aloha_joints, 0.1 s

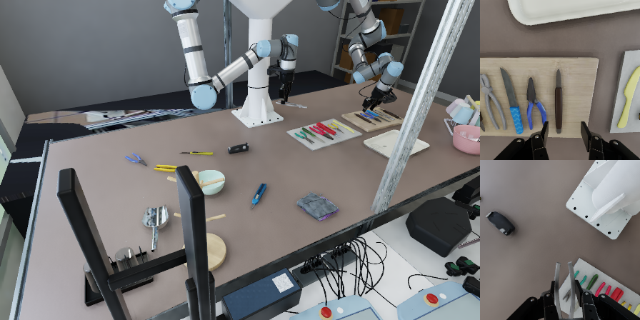R joints 22 -41 114 -122 104 -140, 315 -24 229, 0 0 -100, -56 83 0, 38. L joints -57 -93 -102 -82 -137 -24, 398 563 95, -33 3 -94, -7 -100 0, 58. Camera 1445 -870 789, -74 38 -56, 45 89 0
[-0.998, -1.623, -1.777, -1.439, -2.385, -0.426, 0.66, 0.384, -0.719, 1.984, -2.126, 1.814, -2.444, 0.44]

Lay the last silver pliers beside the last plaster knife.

[-0.998, -1.623, -1.777, -1.439, -2.385, -0.426, 0.66, 0.369, -0.673, 1.967, -2.153, 1.804, -2.425, 0.01]
